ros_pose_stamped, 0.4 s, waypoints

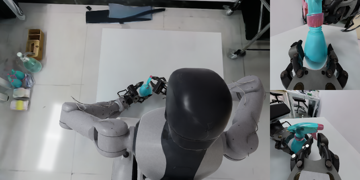R 352 80 148, 55 81 -19, 82 -49 29, 13. L 313 98 75, 57 -82 0, -82 -57 -2, 76. Camera -45 154 1414, 25 1 -97, 4 -100 0
right_pose: {position: {x: 0.3517, y: 0.0803, z: 0.1484}, orientation: {x: -0.620, y: -0.459, z: -0.600, w: 0.210}}
right_gripper: {position: 0.0133}
left_pose: {position: {x: 0.3133, y: 0.0979, z: 0.0754}, orientation: {x: 0.622, y: -0.335, z: 0.630, w: 0.323}}
left_gripper: {position: 0.0765}

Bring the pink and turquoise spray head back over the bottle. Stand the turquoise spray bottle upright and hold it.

right_pose: {position: {x: 0.3507, y: 0.0811, z: 0.1373}, orientation: {x: -0.618, y: -0.463, z: -0.599, w: 0.211}}
right_gripper: {position: 0.0000}
left_pose: {position: {x: 0.3133, y: 0.0979, z: 0.0746}, orientation: {x: 0.623, y: -0.335, z: 0.629, w: 0.322}}
left_gripper: {position: 0.0373}
